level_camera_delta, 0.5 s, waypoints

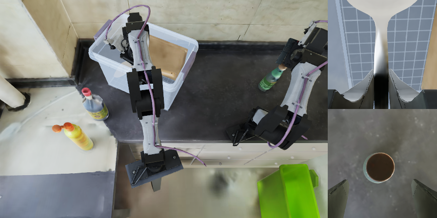R 539 688 560, 36 64 68, 89 0 -46, 66. L -92 754 570, -25 95 19, 43 -7 90, 13. Camera 895, 2 90 44, 100 -2 0

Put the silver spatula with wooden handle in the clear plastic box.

R500500501501500500499 L500540492494499510487
